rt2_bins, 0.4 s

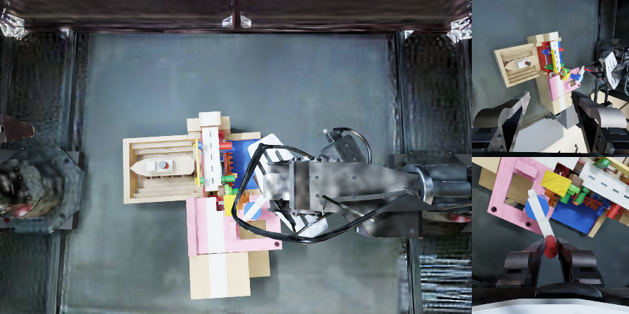R 4 -65 220, 0 0 -100, 87 49 0, 16. L 61 251 400, 1 -55 -83, -9 -83 55, 58. Camera 0 1 699, 12 0 -99, 1 -100 0

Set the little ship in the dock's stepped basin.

0 129 127 129 128 128 128 255 128 128 128 128 128 128 11
